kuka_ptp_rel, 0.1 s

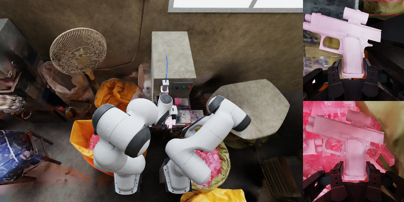R joints -47 59 3 -147 11 203 109, 200 -389 -245, -6 1 -100, 49 87 -2, 44. L joints -8 -1 -30 -156 -3 155 6, 312 -76 48, -1 -1 -100, -100 -6 1, 44. Camera -122 28 1146, 48 -2 -88, -2 -100 2

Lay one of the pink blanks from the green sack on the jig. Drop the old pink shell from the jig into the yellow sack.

R: PTP_REL {A1 -0.08, A2 -0.71, A3 0.03, A4 -0.48, A5 -0.04, A6 -0.27, A7 -0.03}
R: GRIP(4.2)
L: PTP_REL {A1 -0.38, A2 -0.38, A3 0.49, A4 -0.02, A5 -0.09, A6 -0.33, A7 0.19}
L: GRIP(4.1)
